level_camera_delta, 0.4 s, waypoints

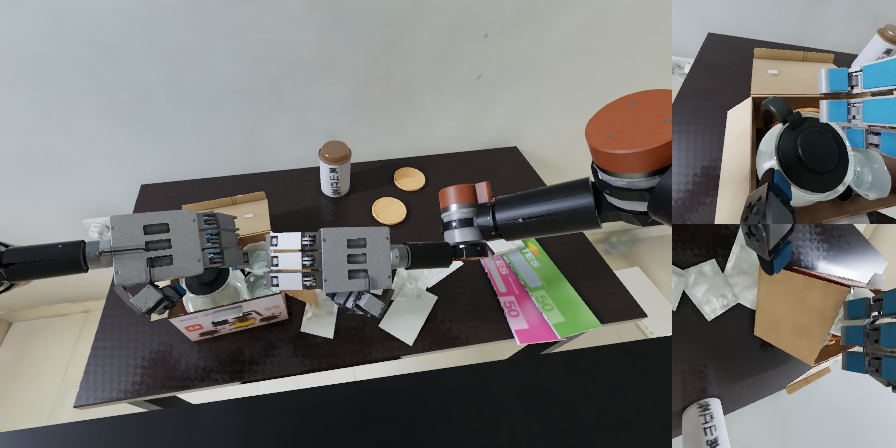R -44 557 294, -31 83 45, 82 48 -31, 82, tips -100 -50 144, -127 -151 145, -97 -164 142, -71 -183 139. L -259 529 291, -30 88 37, 70 -7 71, 53, tips -100 53 142, -122 151 144, -71 128 132, -42 138 125. Base. Head -8 52. Camera 682, 0 79 61, 100 0 0

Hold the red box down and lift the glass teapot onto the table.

R501503500500501499501t500501500i500500500m500500500r500500500 L500451500502500500497t499499500i500500500m500501500r500501500 B500500499 E501500
